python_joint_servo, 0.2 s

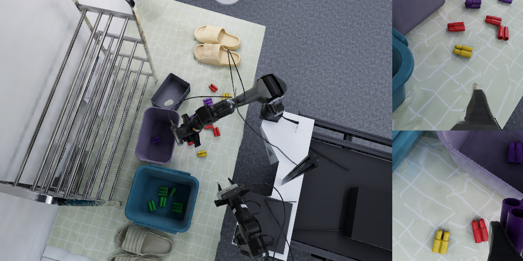R joints 38 103 -95 -4 63 0, 353 -34 189, 34 17 -93, 63 -77 8, 28. L joints -56 37 -23 10 24 -16, 146 112 178, 50 -64 -58, -77 -64 5, 43. Camera 239 219 1309, 6 -25 -97, -97 -26 0
right.servo_j([0.668, 1.792, -1.655, -0.072, 1.092, 0.009])
right.gripper.move(0.028)
left.servo_j([-0.971, 0.647, -0.399, 0.169, 0.414, -0.277])
left.gripper.move(0.043)

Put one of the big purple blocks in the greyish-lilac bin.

right.servo_j([0.588, 1.978, -1.901, -0.101, 1.073, 0.266])
right.gripper.move(0.000)
